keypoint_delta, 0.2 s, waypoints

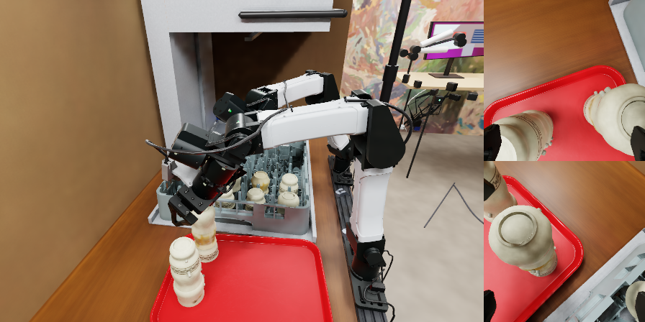R -87 410 636, -53 74 -41, -63 -1 78, 93. L -129 406 490, -51 83 23, 44 3 90, 87. Camera 624, -1 49 87, 100 2 0

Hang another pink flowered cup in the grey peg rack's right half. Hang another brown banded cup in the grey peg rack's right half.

R503504451473485493486489514 L515498449485494503493494489
